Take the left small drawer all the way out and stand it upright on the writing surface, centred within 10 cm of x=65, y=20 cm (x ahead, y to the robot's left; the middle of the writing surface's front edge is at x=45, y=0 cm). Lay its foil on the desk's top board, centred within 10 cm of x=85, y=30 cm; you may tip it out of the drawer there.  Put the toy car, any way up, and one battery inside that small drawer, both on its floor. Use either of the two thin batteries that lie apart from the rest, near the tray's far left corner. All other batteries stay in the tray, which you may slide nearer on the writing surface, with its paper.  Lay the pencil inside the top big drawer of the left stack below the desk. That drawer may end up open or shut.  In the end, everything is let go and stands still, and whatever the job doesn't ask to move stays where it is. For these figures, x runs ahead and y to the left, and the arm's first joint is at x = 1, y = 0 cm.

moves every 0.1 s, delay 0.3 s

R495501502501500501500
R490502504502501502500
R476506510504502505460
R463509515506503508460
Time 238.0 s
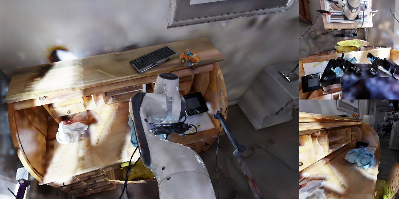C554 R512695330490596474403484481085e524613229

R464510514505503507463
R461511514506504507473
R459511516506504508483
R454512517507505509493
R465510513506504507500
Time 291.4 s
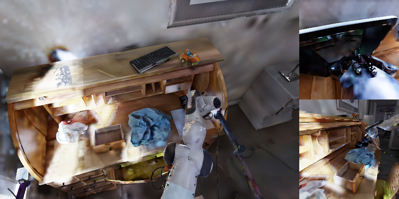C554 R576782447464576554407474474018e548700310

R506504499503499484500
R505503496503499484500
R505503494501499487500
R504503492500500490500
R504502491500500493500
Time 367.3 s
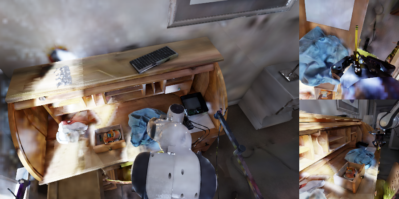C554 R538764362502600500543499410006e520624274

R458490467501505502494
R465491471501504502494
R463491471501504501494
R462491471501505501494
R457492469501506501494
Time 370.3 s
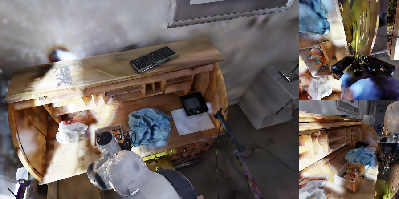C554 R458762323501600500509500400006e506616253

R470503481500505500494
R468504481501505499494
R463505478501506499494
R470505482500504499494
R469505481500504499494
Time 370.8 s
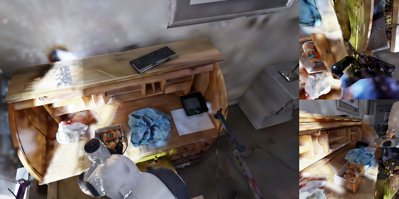C554 R445763315501600501502501400006e503617254

R468506481500505499494
R464506478501506499494
R471505482500505499494
R470506481500505499494
R469506481500505498494
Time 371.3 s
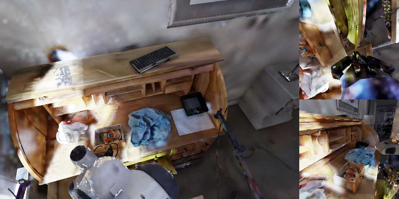C554 R432764309501600502496502400006e498619256

R465507478501506498494
R473506482500504498494
R473508481500505497494
R472510482500505497494
R470511481500506497494
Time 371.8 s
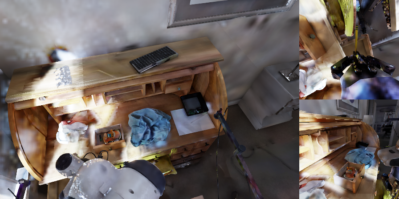C554 R419766301500600503489503401006e492621258

R469519480500505496494
R470525481500505496494
R477525485500504495494
R483532490501504495494
R487538495501503496494
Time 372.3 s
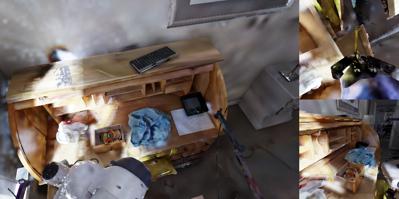C554 R406771294500600503483503401006e484626260

R490537497501502496494
R492541500501501497494
R494545502
R496548503
R499536504
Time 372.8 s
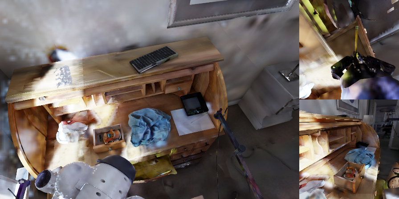C554 R398783289502600502479503402006e474634264

R499537504
R499538505
R499543505
R500535504
R499538504503500499494
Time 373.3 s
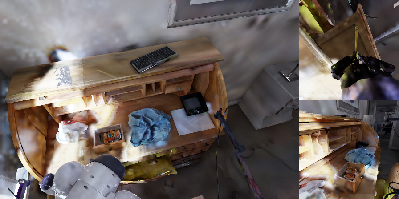C554 R396798288503600501478502402006e465644268

R499540505503500499494
R499541506503499499494e479533501
R500535506503499498494e483528501
R500532507503499498494
R499527508503499499494
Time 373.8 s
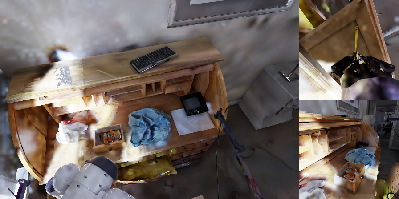C554 R396812288503600501478502403006e458654270

R499523508503499499494
R500520508503499499494
R501516507503499498494
R502513507503499498494
R502508507503499498494
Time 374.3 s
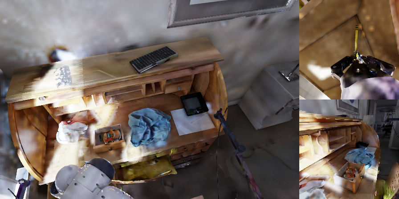C554 R395824288503600501478502403006e453664272

R502506507503499499494
R503506507504499499494
R504507506504499498494
R504508506504499498494
R503505506503498498494
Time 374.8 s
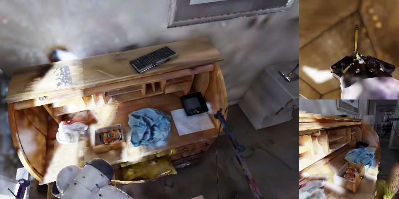C554 R394829288503600501477501403006e452669273

R503502506503498498494
R504500507503498498494
R504498507503498498494
R505498507503498498494
R505498506503498498494
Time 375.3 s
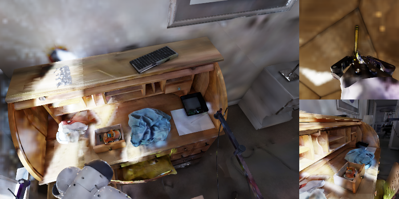C554 R394831288503600501477502403006e451671273

R506498506503498498494
R506498506503498498494
R506498506503499498494
R506498506503499498494
R506498506503499498494
R506498506503499498494
R506498506503498498494
R505498505503499498494
R504498503
R503497502
R503497502
R503497502
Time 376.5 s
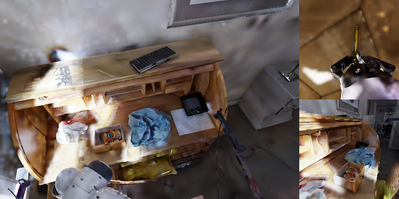C554 R394831289503600503478503402006e450671272

R503497502
R503497502501499499519
R503497502501499499519
R503498501500500500518
R502498500500500500509
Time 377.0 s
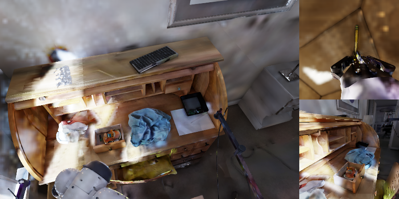C554 R394831289504600503478504402006e450671271

R502498499
R502498499
R502498499
R502498499
R502498499
R502498499
R502498499
R502492498
R502487499
R501471499
R501456499
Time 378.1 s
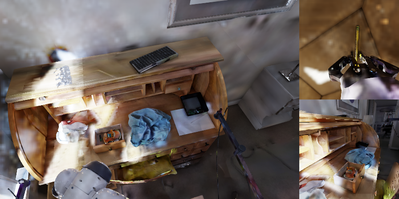C554 R394831290504600504478505402025e450670271

R502438498
R505426497
R510418496498500497540
R513414496498500497540
R519416497497500497540
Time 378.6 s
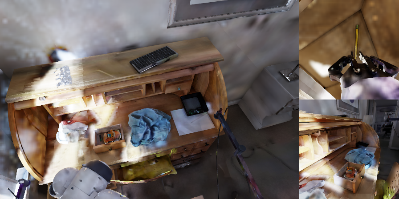C554 R392821291501600505478506403025e453662270

R523418498497499497540
R524434497497498497539
R523448497498498497529
R518469496498498497520
R513483495497498497510
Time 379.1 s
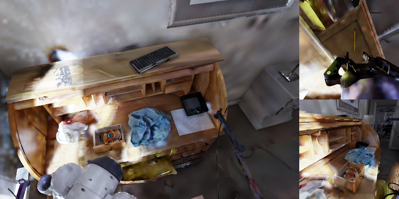C554 R393793291501600506477506403061e465643267

R509493495497498497500
R506496496497498497500
R505496498497498498500
R504496498497498498500
R504496498497498498500
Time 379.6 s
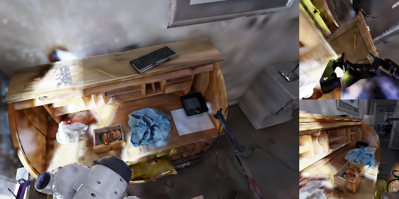C554 R397784291502600506477506403085e472635264

R503496498497498498500
R503495498497498498500
R502495498497498498500
R503495498498498498500
R503495498498498498500
R503495499498498498500
R503495499498498498500
R503495499498498498500
R502495499498498498500
R503495499498498498500
R502495499498499498500
R501496499
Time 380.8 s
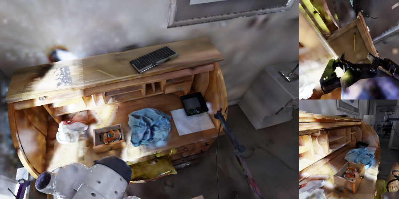C554 R398784291502600506477506403085e472635264

R501496499
R501496499
R501496499
R501496500
R501496500
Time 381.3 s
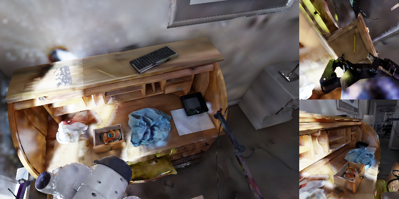C554 R398784291503600505478506403085e472634264

R501496500
R500496499
R500496499
R500496500
R500497500
R499497501
R499497500
R499497500
R499498500
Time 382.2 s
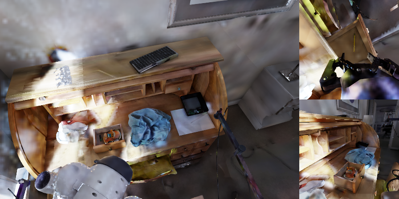C554 R398784290504600505478506403085e473634264

R499498500
R499498501
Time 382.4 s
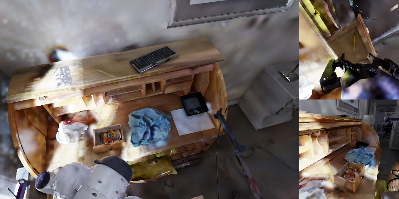C554 R398783290504600505478505403085e473634264

done
